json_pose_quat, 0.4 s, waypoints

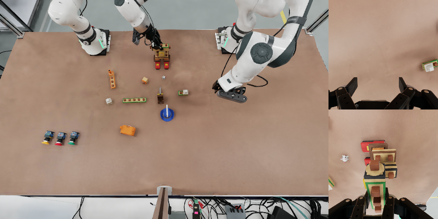R 127 -10 168, -1 50 -87, -100 1 2, 32. L 474 334 184, -5 0 -100, -30 -95 2, 86. Camera 826 28 928, -33 -2 -94, 0 100 -2
{"right": {"position": [0.127, -0.010, 0.168], "rotation": [0.178, -0.679, 0.688, 0.187], "gripper": 0.032}, "left": {"position": [0.474, 0.334, 0.184], "rotation": [0.004, 0.988, -0.152, -0.027], "gripper": 0.086}}

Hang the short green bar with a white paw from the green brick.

{"right": {"position": [0.131, -0.007, 0.165], "rotation": [0.184, -0.680, 0.685, 0.187], "gripper": 0.000}, "left": {"position": [0.425, 0.181, 0.106], "rotation": [0.010, 0.994, -0.035, -0.103], "gripper": 0.085}}
